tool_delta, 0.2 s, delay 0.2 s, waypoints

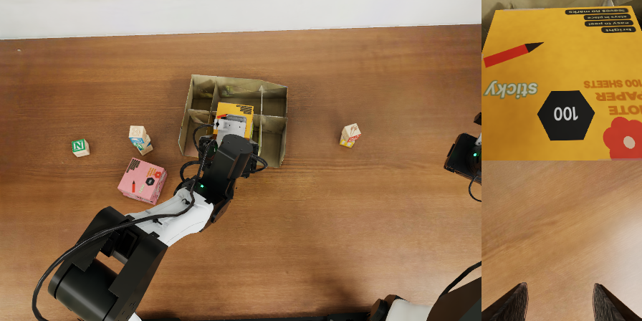R 434 717 278, 16 93 33, 89 0 -46, 44. L -15 819 369, 11 58 80, 99 0 -14, 78. Camera 899, 1 93 37, 100 -1 0

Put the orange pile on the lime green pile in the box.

R500500499499500500501 L477499507501496502513
